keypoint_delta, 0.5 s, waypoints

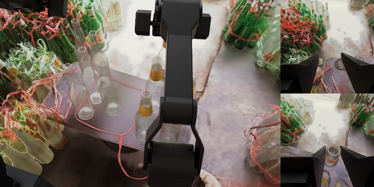R 86 398 512, 7 68 73, 100 0 -10, 26. L -292 414 623, 16 73 66, 98 -1 -22, 48. Camera 696, 0 82 58, 100 0 0

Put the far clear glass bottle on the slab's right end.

R536525453543500497492500498 L497500501501501499501501500
